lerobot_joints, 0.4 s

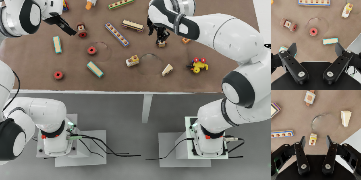R joints 14 -11 15 -127 17 114 78, 391 -107 166, -11 17 -98, -82 -57 0, 57. L joints -8 -46 -4 -142 -20 111 45, 362 280 285, 20 -30 -93, -75 -66 5, 88. Camera -275 -21 1153, 36 0 -93, 1 -100 0
{"right_j1.pos": 14.4, "right_j2.pos": -11.0, "right_j3.pos": 15.3, "right_j4.pos": -126.8, "right_j5.pos": 16.9, "right_j6.pos": 114.1, "right_j7.pos": 77.8, "right_grip.pos": 66, "left_j1.pos": -7.8, "left_j2.pos": -45.8, "left_j3.pos": -4.4, "left_j4.pos": -142.0, "left_j5.pos": -20.1, "left_j6.pos": 110.7, "left_j7.pos": 44.9, "left_grip.pos": 100}

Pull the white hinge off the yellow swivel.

{"right_j1.pos": 16.4, "right_j2.pos": -9.9, "right_j3.pos": 19.1, "right_j4.pos": -131.1, "right_j5.pos": 21.4, "right_j6.pos": 122.4, "right_j7.pos": 88.4, "right_grip.pos": 66, "left_j1.pos": -8.8, "left_j2.pos": -48.1, "left_j3.pos": -3.5, "left_j4.pos": -144.0, "left_j5.pos": -21.7, "left_j6.pos": 111.8, "left_j7.pos": 46.4, "left_grip.pos": 100}
